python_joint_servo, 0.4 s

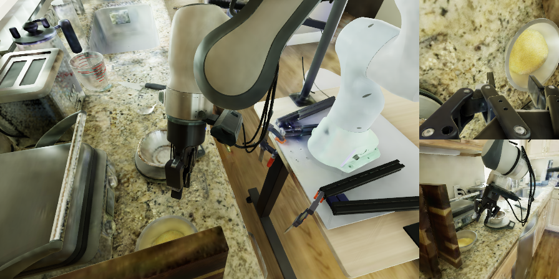R joints 9 -2 -1 -144 47 151 -3, 505 108 116, 22 38 -90, 44 79 44, 43. Camera 509 365 556, -17 -64 -75, -97 25 0
arm.servo_j([0.154, -0.040, -0.015, -2.516, 0.814, 2.639, -0.048])
arm.gripper.move(0.043)

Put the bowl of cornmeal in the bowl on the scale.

arm.servo_j([0.156, 0.003, -0.016, -2.482, 0.874, 2.644, -0.089])
arm.gripper.move(0.044)
